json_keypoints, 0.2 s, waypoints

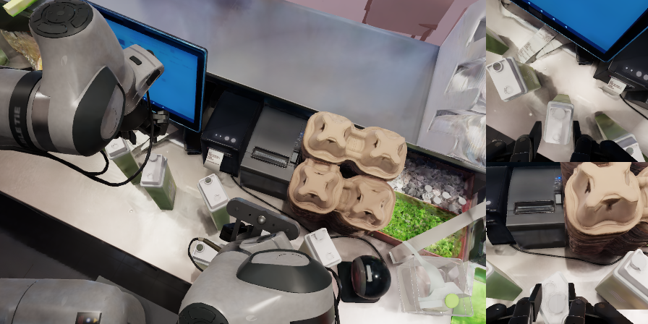R 292 65 215, 59 0 -81, 0 -100 0, 34. L 354 366 291, 12 7 -99, 48 -88 0, 40. Camera 105 27 906, 41 18 -89, 41 -91 0
{"right": {"points": [221.7, 64.6, 312.1, 292.4, 91.8, 215.2, 292.4, 37.7, 215.1]}, "left": {"points": [339.3, 357.8, 410.1, 368.5, 339.3, 291.3, 339.8, 392.4, 291.3]}}

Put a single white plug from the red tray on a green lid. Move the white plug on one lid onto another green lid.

{"right": {"points": [222.1, 62.8, 335.5, 292.7, 89.3, 238.4, 292.5, 35.8, 238.4]}, "left": {"points": [339.2, 358.0, 410.1, 368.3, 339.5, 291.3, 339.7, 392.5, 291.3]}}
